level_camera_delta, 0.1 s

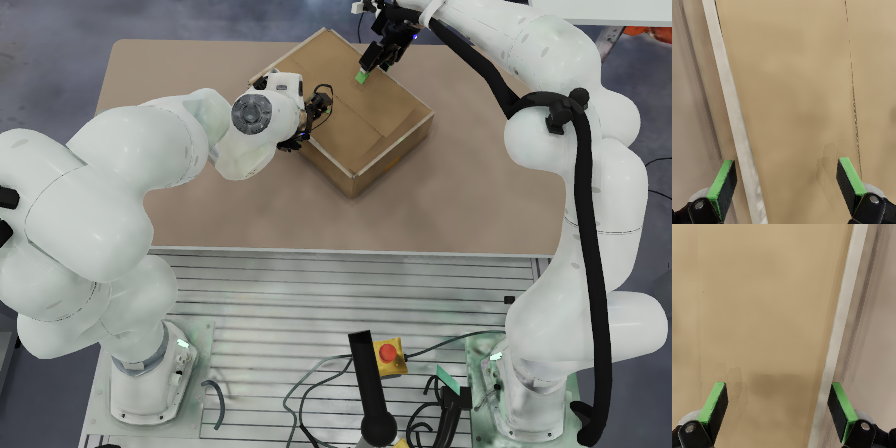R 80 1020 873, -47 83 -29, 55 53 64, 87. L -50 1020 743, 25 81 53, 69 -53 49, 87. Camera 1111, 0 90 44, 100 0 0

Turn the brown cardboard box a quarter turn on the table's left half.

R498500499500500500500 L496502495500500500500
